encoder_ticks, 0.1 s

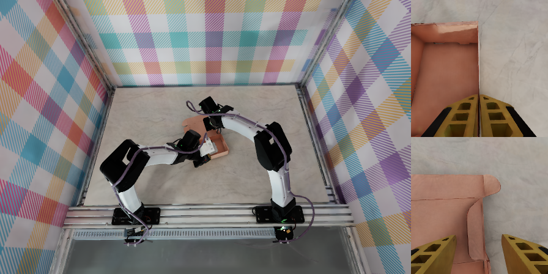R joints 38 119 94 -38 18 16, 426 -43 89, 50 1 -86, 27 -95 14, 51. L joints -42 101 47 2 20 23, 264 -8 37, 20 -63 -75, -95 -30 0, 1. Camera -162 0 963, 50 0 -86, -1 -100 -1
2476,3405,3112,1610,2248,2227,51,1571,3199,2585,2071,2271,2314,1

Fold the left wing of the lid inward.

2471,3421,3099,1634,2235,2208,51,1571,3199,2585,2071,2271,2314,0
